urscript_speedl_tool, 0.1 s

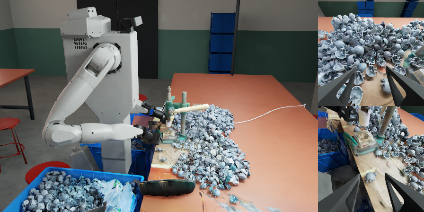R -11 821 1630, 52 58 63, 83 -16 -53, 62. L 102 827 1967, 92 38 -9, -9 -1 -100, 73. Camera 899, 0 34 94, 100 0 0

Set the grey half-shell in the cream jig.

speedl(in_tool([-0.020, -0.012, 0.019, 0.00, 0.00, 0.00]), a=5) # right
rq_move(79) # right
speedl(in_tool([-0.009, -0.002, 0.007, 0.00, 0.00, 0.00]), a=5) # left
rq_move(47) # left
